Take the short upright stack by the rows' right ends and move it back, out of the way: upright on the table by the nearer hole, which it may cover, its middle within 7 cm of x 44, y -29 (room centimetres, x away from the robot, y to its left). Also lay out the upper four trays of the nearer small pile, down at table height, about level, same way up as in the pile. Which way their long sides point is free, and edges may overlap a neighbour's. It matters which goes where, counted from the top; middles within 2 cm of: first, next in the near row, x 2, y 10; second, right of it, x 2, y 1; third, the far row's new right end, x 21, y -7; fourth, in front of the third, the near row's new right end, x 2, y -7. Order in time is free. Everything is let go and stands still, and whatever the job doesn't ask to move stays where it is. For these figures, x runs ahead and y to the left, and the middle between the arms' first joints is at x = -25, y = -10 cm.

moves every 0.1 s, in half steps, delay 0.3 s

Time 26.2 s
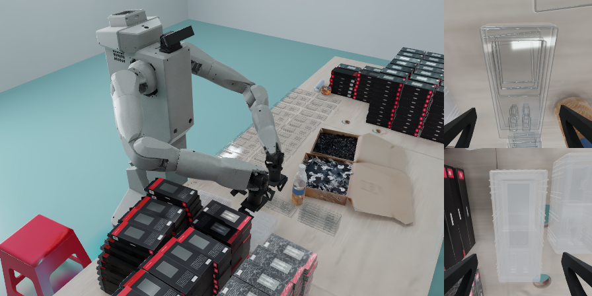C535 R527792546491599506558500581089e426714544 L561815605507600494564501577089e539742714

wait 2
L502516496
L504532492
L503538493
L492536496e502492484
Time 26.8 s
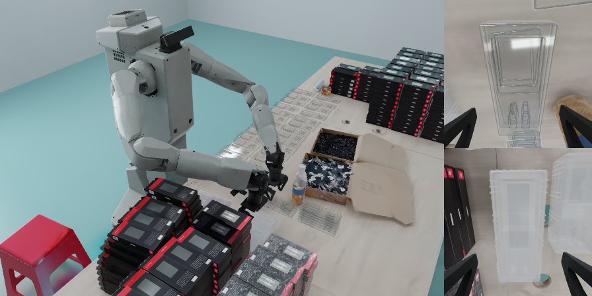C535 R527792546491599506558500581089e426714544 L562815605508599493563500577089e539742714

L484532498e507484488
L492520498
L507500493
L506498494
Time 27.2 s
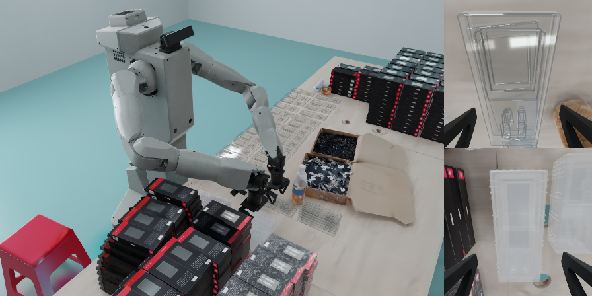C535 R527792546491599506558500581089e426714544 L561823606507600494564500577089e539742713

L498502497e507486493
L495504496e506488494
L499498496
L498498494
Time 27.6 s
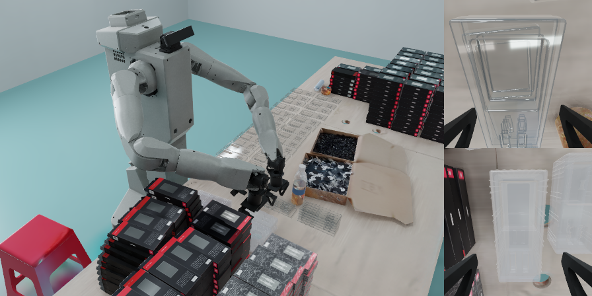C535 R527792546491599506558500581089e426714544 L563823605508599494563500578089e540741712

L497498495
L496502498
hold
hold
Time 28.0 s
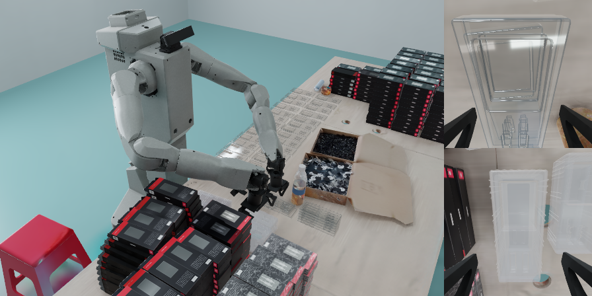C535 R527792546491599506558500581089e426714544 L563823605508599494563500578089e540740711

hold
L498500501500500500481
L500500500500500500481
L500500500500500500491
hold
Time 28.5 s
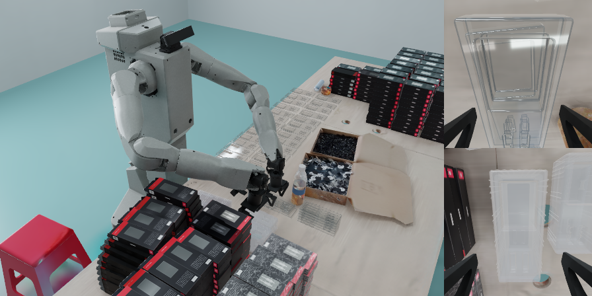C535 R527792546491599506558500581089e426714544 L563823605508599494563500578080e540740711

hold
hold
L498488501
L498474501
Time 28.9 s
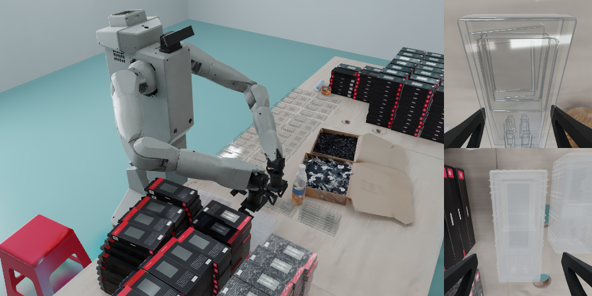C535 R527792546491599506558500581089e426714544 L563823605508599494563500578069e540739711

L499460498
L503454498e519466504
L509470499e517472503
L512482499
L506494498
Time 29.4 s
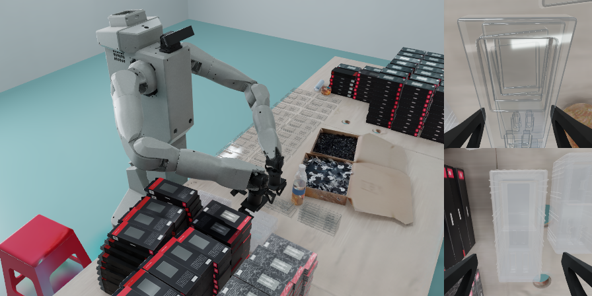C535 R527792546491599506558500581089e426714544 L560819604507600494564500577069e541738711

L499504503
L498504504
L498504504
L499504503
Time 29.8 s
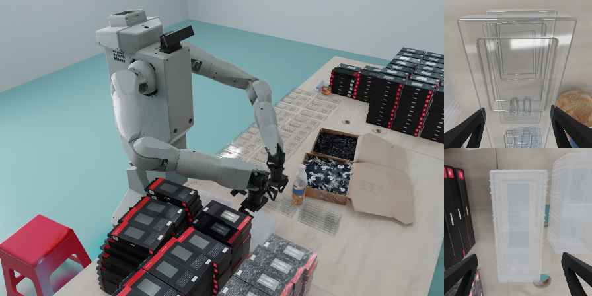C535 R527792546491599506558500581089e426714544 L562815603508599493563500577069e543734711

hold
hold
hold
hold
L481502511
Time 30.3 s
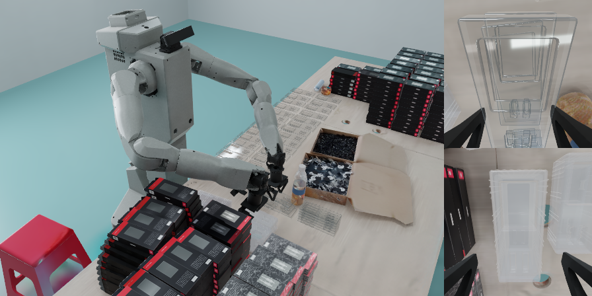C535 R527792546491599506558500581089e426714544 L562815604508599493563500577069e543735713

L461504521
L424510538501498502500
L400516552501496502500
L378518562499494503500
L370520567502492503500
L368520569502492503500e475548560
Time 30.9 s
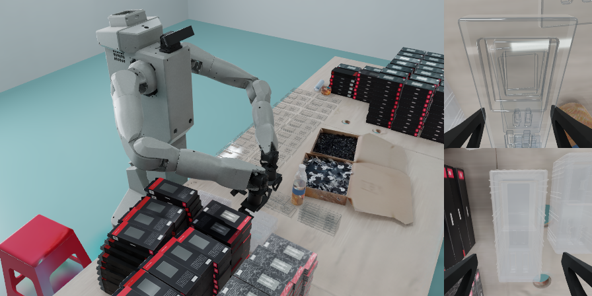C535 R527792546491599506558500581089e426714544 L553815608509599493562500579069e543736717

L370520565499492503500e470552556
L399540550
L432558535
L477552515
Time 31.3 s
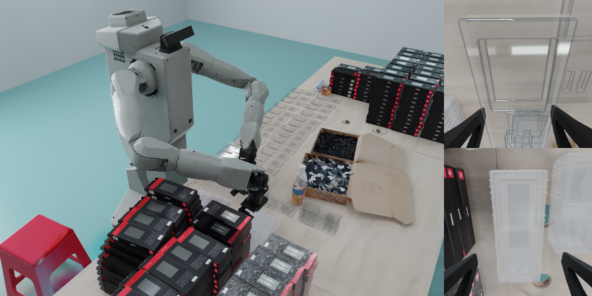C535 R527792546491599506558500581089e426714544 L529818620510599494557499582069e540742728

L495536503
L506518494e484520498
L504514495e486520500
L493510497
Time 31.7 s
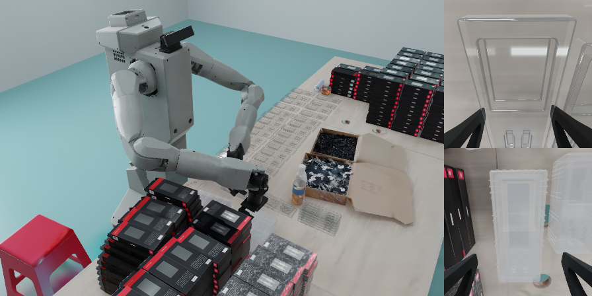C535 R527792546491599506558500581089e426714544 L517829628508600495556500583069e536749733

L489508502
L496502498
hold
hold
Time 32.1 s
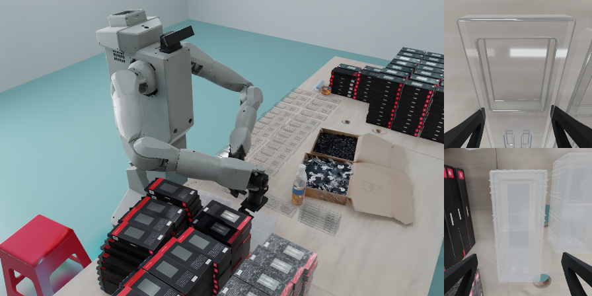C535 R527792546491599506558500581089e426714544 L519831627509599494555500584070e534751734

L499498498500500500509
L499498498500500500509
L499484498500500500506
L499470498
L512446492500502500512
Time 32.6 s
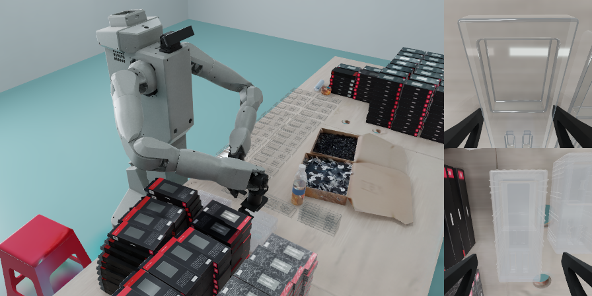C535 R527792546491599506558500581089e426714544 L518831627509599494555500583077e534751734

L531426482497502499511
L579436460497504499506
L615460450499506498500
L634478445501506497500e513478458
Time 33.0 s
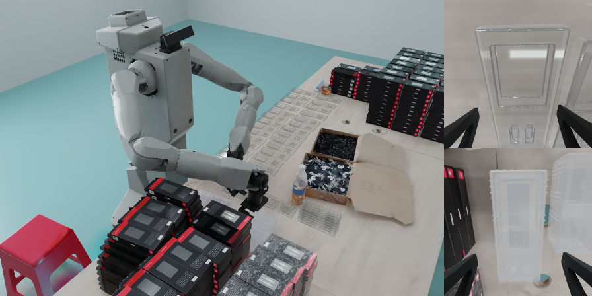C535 R527792546491599506558500581089e426714544 L518823626507600495557500582088e536749732

L629478441501506497500e508482451
L615480438499506498500
L607482441499508498500
L589490453
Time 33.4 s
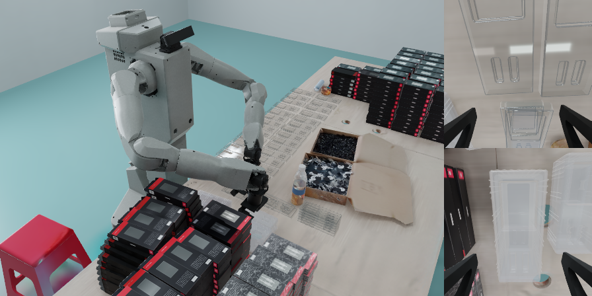C535 R527792546491599506558500581089e426714544 L543817617507600495560500580089e540743726

L574496463
L539508479
L511516488e507482481
L499514498e509482492
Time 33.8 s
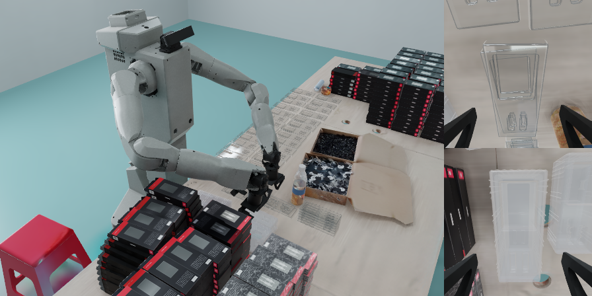C535 R527792546491599506558500581089e426714544 L561815607508600494563500578089e541740717

hold
L511486495
L509488496
L504496499
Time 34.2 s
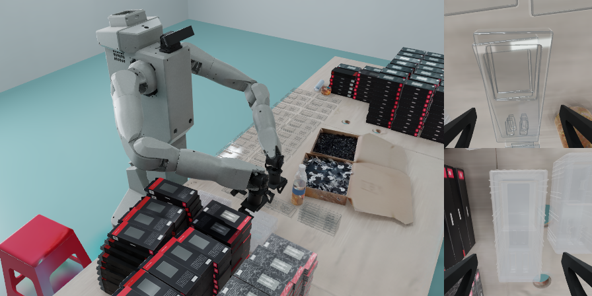C535 R527792546491599506558500581089e426714544 L561820607507600494564500577089e541739714

hold
hold
hold
L498514494
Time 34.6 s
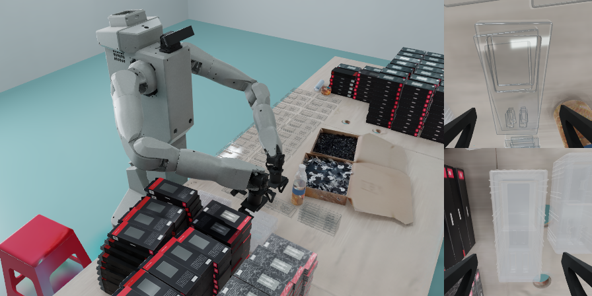C535 R527792546491599506558500581089e426714544 L562818606508600494564500577089e541738713

L496526491
L496532491
L488534493
L489532498e499496488
L494526502e503492491
L500514500
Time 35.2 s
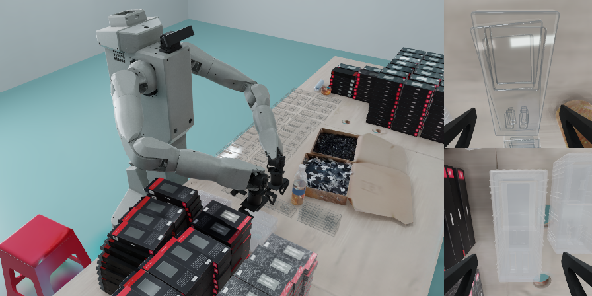C535 R527792546491599506558500581089e426714544 L563822604508599493563500578089e540739711

L507498493
L503500493
L501504497
L499504498
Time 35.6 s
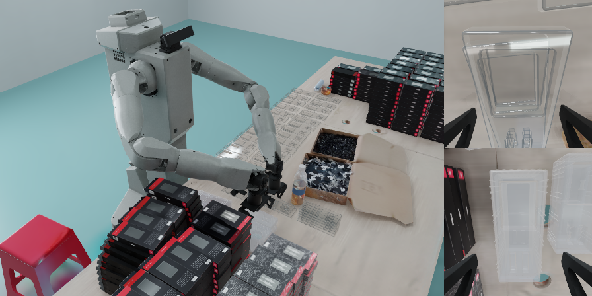C535 R527792546491599506558500581089e426714544 L561827605507600495563500578089e540739710

hold
hold
hold
L499502498500500500481
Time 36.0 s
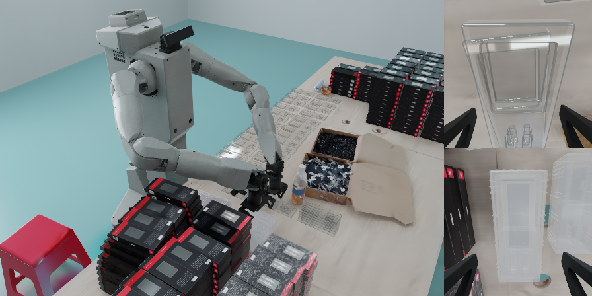C535 R527792546491599506558500581089e426714544 L562827605508600494563500578089e540739710

L499500498500500500481
L499500498500500500491
hold
hold
hold
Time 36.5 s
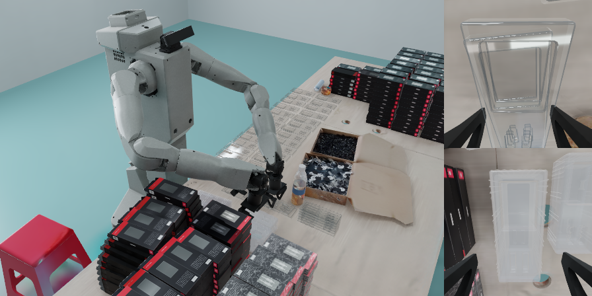C535 R527792546491599506558500581089e426714544 L562827604508600494563500578069e540739710

L501488502
L501474502
L500462500
L501452494
L509466499
L506484501
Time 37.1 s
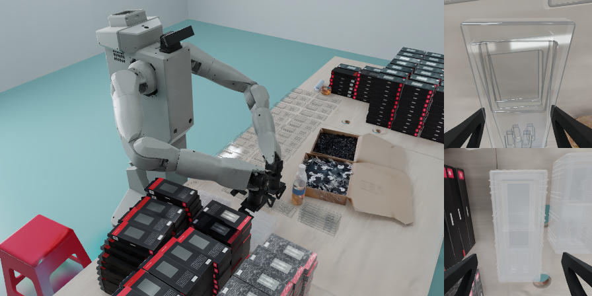C535 R527792546491599506558500581089e426714544 L560825604507600494564500577070e540739710

L501498504
L498502504
hold
hold
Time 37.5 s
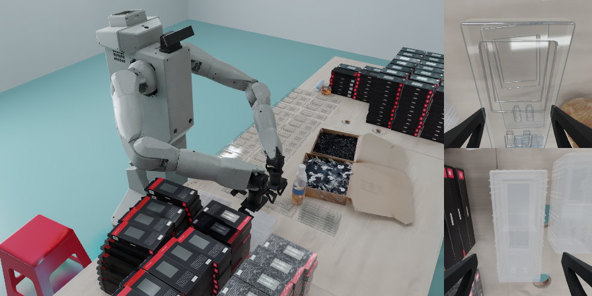C535 R527792546491599506558500581089e426714544 L562819603508599493563500577070e542736711

L482500512
L464500522
L434504539
L416506551
L397508566501498502500
L387510572501496502500
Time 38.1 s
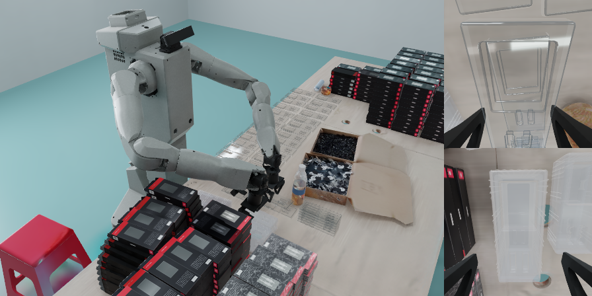C535 R527792546491599506558500581089e426714544 L555818606509599493563500578070e542737716

L383508573501496502500
L381506574501496502500e478540568
L383504573500496500500e471546565
L378508574498494501500
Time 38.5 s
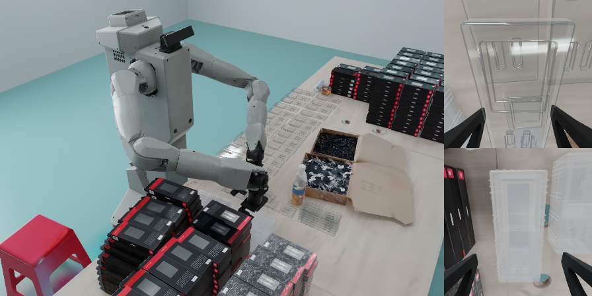C535 R527792546491599506558500581089e426714544 L534819619509599494561500579070e541741727

L375510576
L380508572501496502500
L383502570
L382502569501496502500e461544543
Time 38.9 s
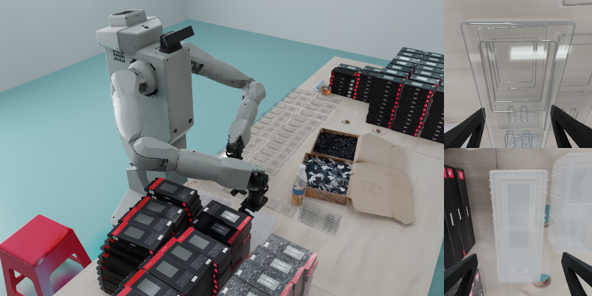C535 R527792546491599506558500581089e426714544 L510819633509599494558500581070e537747738

L384508567e456548542
L384518567
L417536548
L457548526
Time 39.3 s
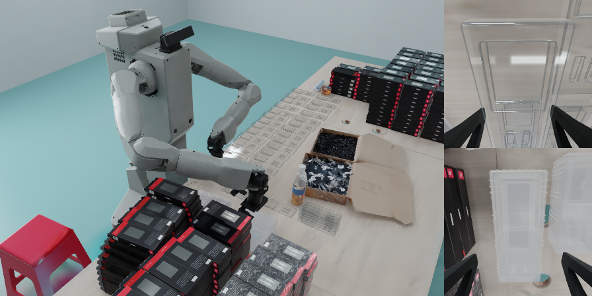C535 R527792546491599506558500581089e426714544 L489819646510599494555499583070e531753745

L492542506e471528517
L503530498e471524514
L496524501
L491522508
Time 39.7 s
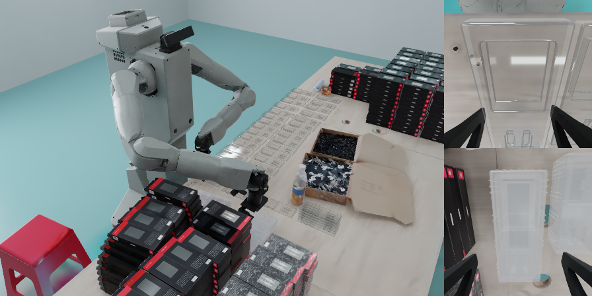C535 R527792546491599506558500581089e426714544 L478827653509599495555499583070e525760750

L498510501
hold
hold
hold
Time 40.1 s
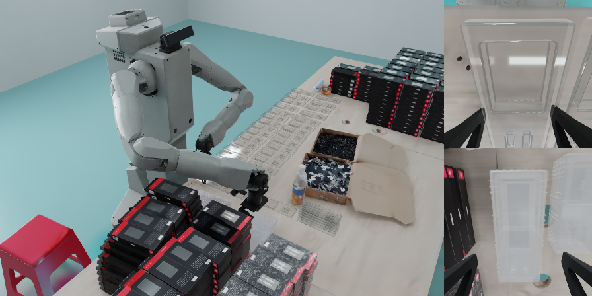C535 R527792546491599506558500581089e426714544 L478830654509600495555499584070e522762752

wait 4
L499498498500500500509
L499498498500500500509
L500486500500500500506
L500474500
L498450501e502496506
L501432497e508492504
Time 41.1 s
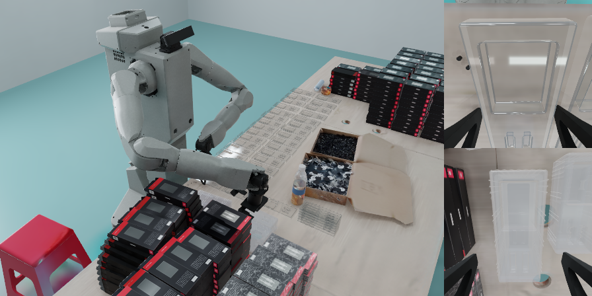C535 R527792546491599506558500581089e426714544 L478830653509599495555499583078e522762751

L501440497
L498458504
L502478503
L504492499
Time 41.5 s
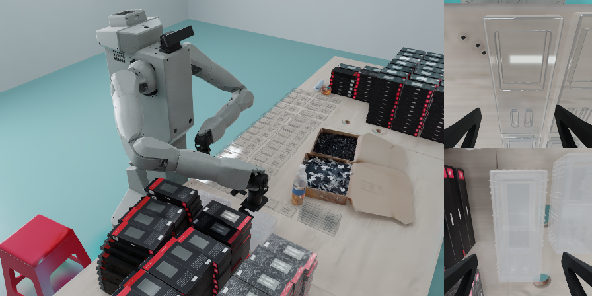C535 R527792546491599506558500581089e426714544 L477819652509599494556500583079e523761751

L503498501
hold
L503498501
hold
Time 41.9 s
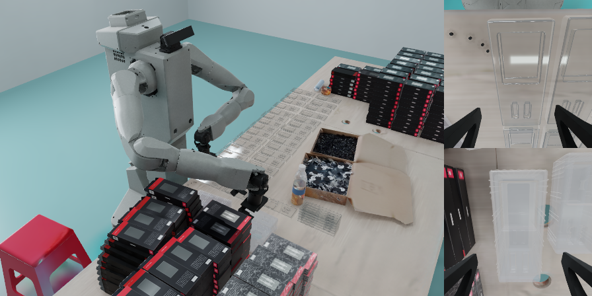C535 R527792546491599506558500581089e426714544 L477817653509599495556499583079e524761751

hold
hold
hold
hold
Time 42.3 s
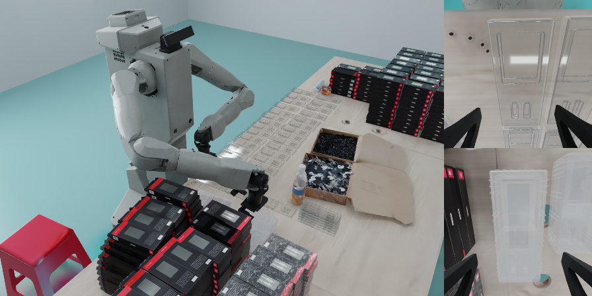C535 R527792546491599506558500581089e426714544 L477817653509600495556499583079e524761751

hold
hold
hold
hold
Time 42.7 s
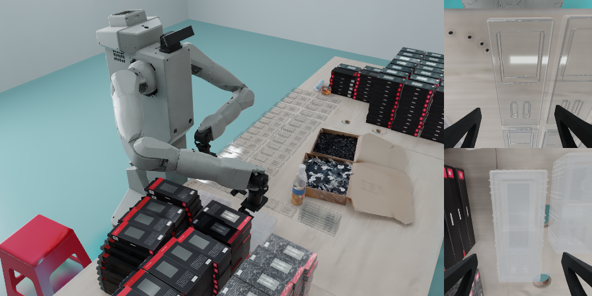C535 R527792546491599506558500581089e426714544 L477817653509599495556499583079e524761751

hold
hold
hold
hold
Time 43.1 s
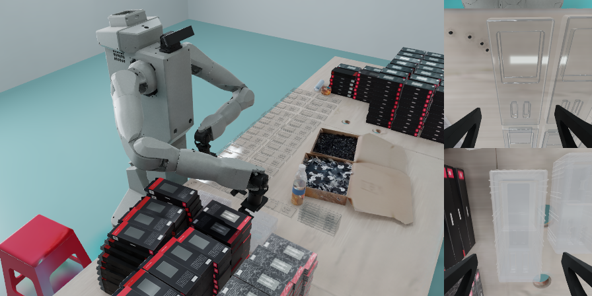C535 R527792546491599506558500581089e426714544 L477817653509599495556499583079e524761751

done
